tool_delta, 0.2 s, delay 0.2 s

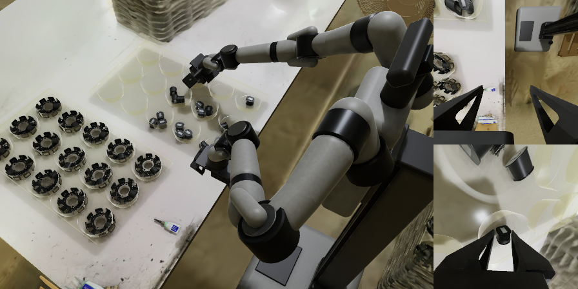R -76 1084 1086, -38 87 30, -69 -49 54, 33. L 2 950 554, -2 100 1, 87 2 -49, 89. Camera 1110, 0 82 58, 100 0 0

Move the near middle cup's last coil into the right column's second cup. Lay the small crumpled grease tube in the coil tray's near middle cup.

R501502499499501500501
